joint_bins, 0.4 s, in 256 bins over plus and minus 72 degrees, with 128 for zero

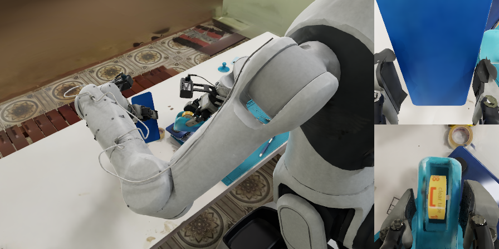R joints -72 -91 41 -102 -85 1 66, 360 144 124, 45 54 -71, 77 -64 0, 48. L joints 64 -44 -71 -86 13 -30 -68, 440 262 136, 23 -62 -75, -61 -69 39, 73. Camera -206 626 812, 55 -46 -69, -64 -77 0

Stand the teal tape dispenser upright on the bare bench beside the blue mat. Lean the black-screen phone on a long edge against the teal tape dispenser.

132 125 123 137 134 117 124 11 113 124 136 146 121 107 126 69
